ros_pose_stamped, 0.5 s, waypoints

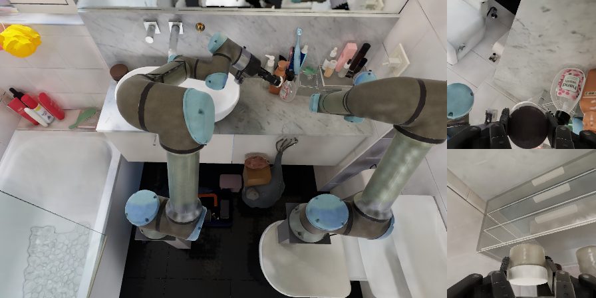R 659 -605 112, 67 -39 -63, 50 86 0, 46. L 551 -171 201, -1 -80 -59, 84 32 -44, 46. Camera -185 36 988, 45 1 -89, 2 -100 0
right_pose: {position: {x: 0.6592, y: -0.6048, z: 0.1119}, orientation: {x: 0.235, y: 0.870, z: -0.113, w: 0.417}}
right_gripper: {position: 0.0458}
left_pose: {position: {x: 0.5511, y: -0.1705, z: 0.2005}, orientation: {x: 0.429, y: 0.783, z: -0.398, w: 0.212}}
left_gripper: {position: 0.0460}

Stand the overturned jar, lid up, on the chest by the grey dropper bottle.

right_pose: {position: {x: 0.6201, y: -0.5720, z: 0.1482}, orientation: {x: 0.237, y: 0.870, z: -0.114, w: 0.418}}
right_gripper: {position: 0.0641}
left_pose: {position: {x: 0.5511, y: -0.1705, z: 0.2005}, orientation: {x: 0.430, y: 0.782, z: -0.399, w: 0.212}}
left_gripper: {position: 0.0059}
